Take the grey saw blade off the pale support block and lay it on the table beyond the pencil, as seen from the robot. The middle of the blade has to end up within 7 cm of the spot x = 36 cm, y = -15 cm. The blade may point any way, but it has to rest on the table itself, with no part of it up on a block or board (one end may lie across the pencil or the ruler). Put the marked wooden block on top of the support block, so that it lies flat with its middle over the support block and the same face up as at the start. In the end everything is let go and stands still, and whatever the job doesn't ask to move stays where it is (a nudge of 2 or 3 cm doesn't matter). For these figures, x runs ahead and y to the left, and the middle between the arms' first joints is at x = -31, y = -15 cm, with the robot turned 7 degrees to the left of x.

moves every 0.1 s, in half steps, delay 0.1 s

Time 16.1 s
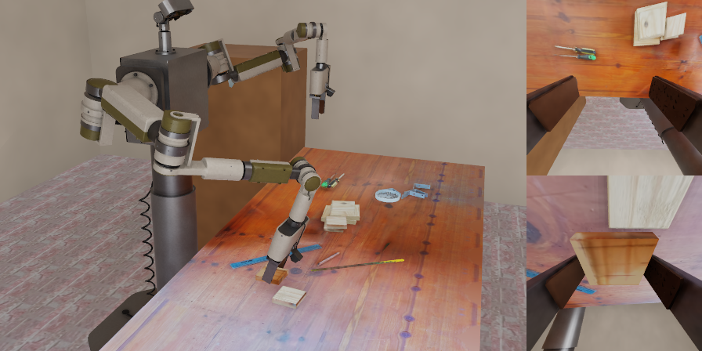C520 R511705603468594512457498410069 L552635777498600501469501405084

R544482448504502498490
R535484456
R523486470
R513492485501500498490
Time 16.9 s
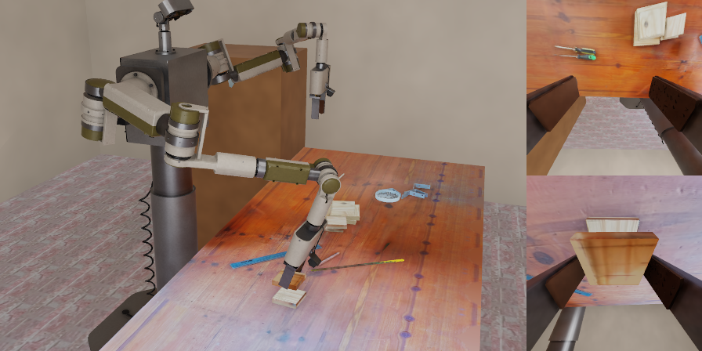C520 R519701593470594515457500410069 L552635777498600501469501405084

hold
R501508498
R501518498
R500522500
R499522502
R500522500
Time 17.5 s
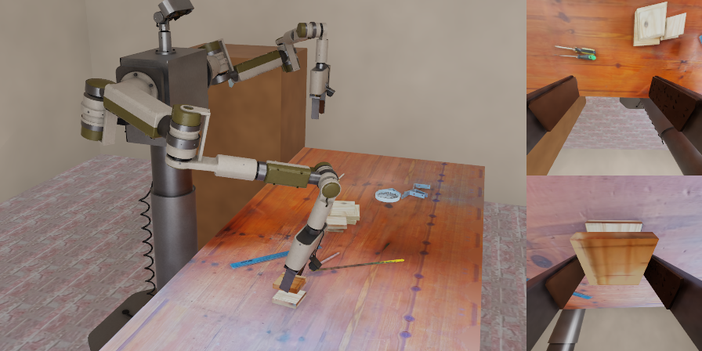C520 R519705593470594515457501410069 L552635777498600501469501405084

R498522499
R497522501
R499522502
R500516500
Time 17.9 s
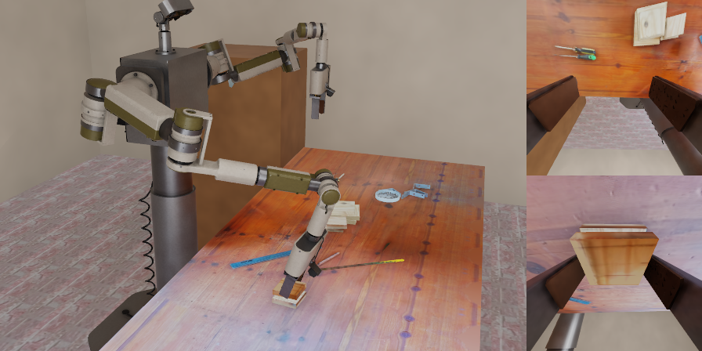C520 R519710593470594515457501410069 L552635777498600501469501405084

R500510500
R500506500502500501516
R499502502502500501516
R500500500500500500509
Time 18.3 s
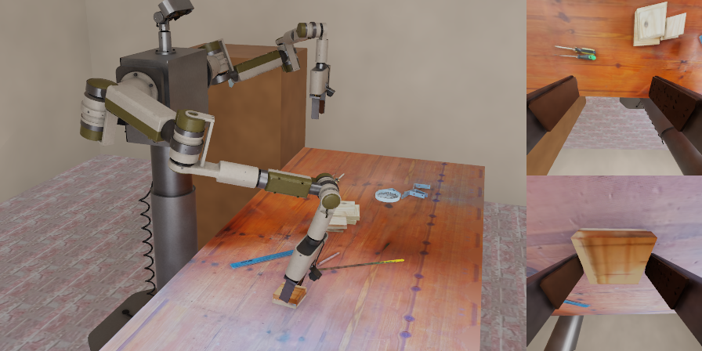C520 R519711593470594515457501410085 L552635777498600501469501405084

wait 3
R500496500
R500492500
R500484500
R500474500
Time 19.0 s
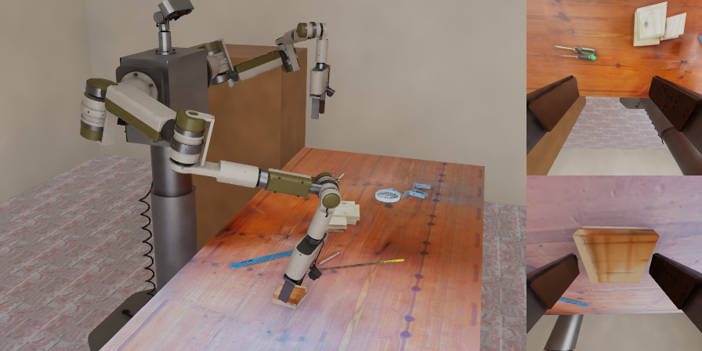C520 R519710593469594515458501409085 L552635777498600501469501405084

R501472498
R501472498
R501472498
R501474498
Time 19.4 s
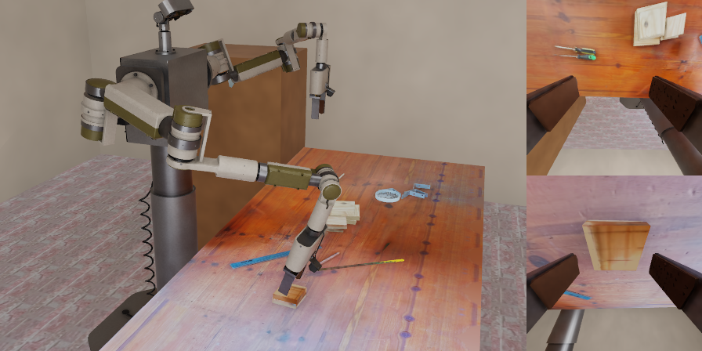C520 R519704593469594515458501409085 L552635777498600501469501405084

R501484498
R501496498
hold
hold
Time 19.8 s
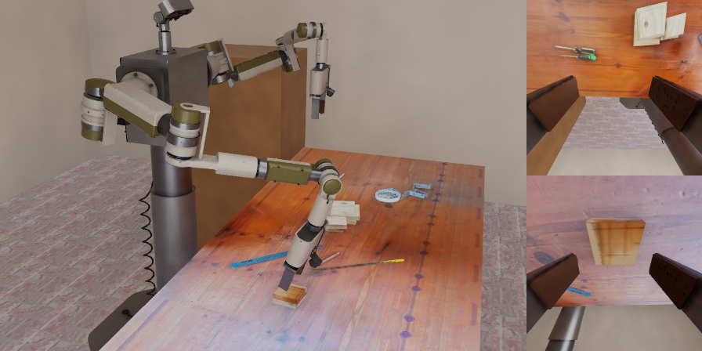C520 R519702593469594515458501409085 L552635777498600501469501405084

R494490501
R481462504
R461432504
R444416503
R434416503
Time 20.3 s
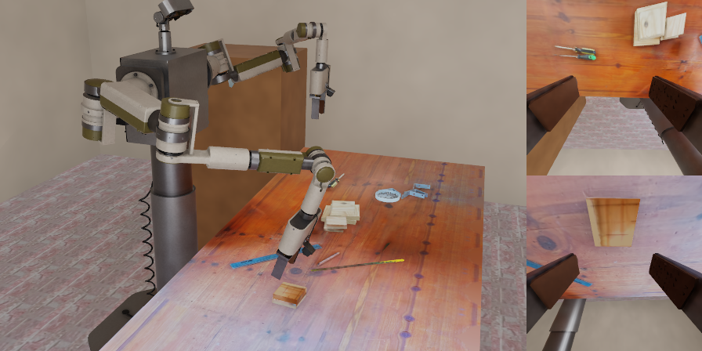C520 R511689595469594515457501409085 L552635777498600501469501405084

R437430503
R458456500
R484482499
R498498496
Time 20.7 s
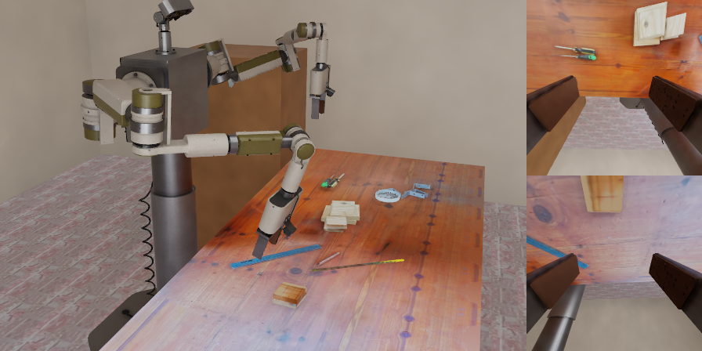C520 R502679595469594515458501409085 L552635777498600501469501405084

hold
hold
hold
hold
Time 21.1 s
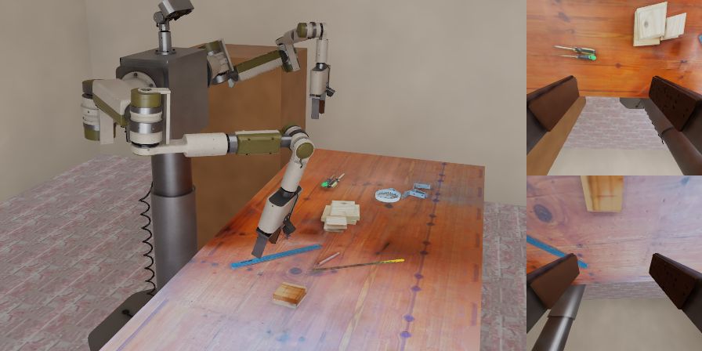C520 R502679595469594515458501409085 L552635777498600501469501405084

hold
hold
hold
hold
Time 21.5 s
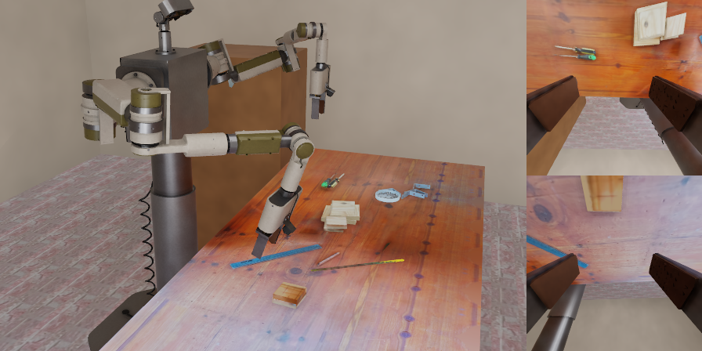C520 R502679595469594515458501409085 L552635777498600501469501405084

hold
hold
hold
hold
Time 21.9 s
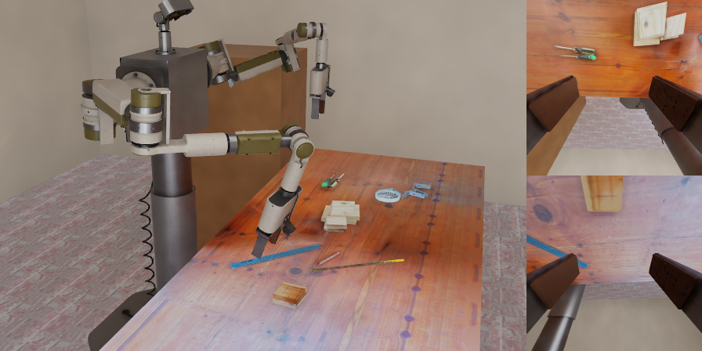C520 R502679595469594515458501409085 L552635777498600501469501405084

done
